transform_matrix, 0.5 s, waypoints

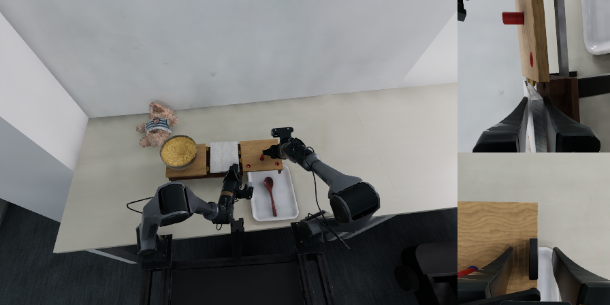R 310 -232 154, 50 -2 -86, -4 -100 1, 46. L 257 -39 137, 93 -30 -22, -21 6 -98, 16. Camera -185 5 1000, 52 -2 -86, -9 -100 -3
right matrix: 0.863 -0.038 0.504 0.310 -0.030 -0.999 -0.025 -0.232 0.504 0.006 -0.864 0.154; gripper: 0.046
left matrix: -0.303 -0.211 0.929 0.257 -0.953 0.058 -0.298 -0.039 0.009 -0.976 -0.219 0.137; gripper: 0.016

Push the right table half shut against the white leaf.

right matrix: 0.863 -0.035 0.503 0.311 -0.027 -0.999 -0.025 -0.220 0.504 0.008 -0.864 0.154; gripper: 0.045
left matrix: -0.299 -0.228 0.927 0.254 -0.954 0.063 -0.292 -0.038 0.008 -0.972 -0.236 0.129; gripper: 0.014
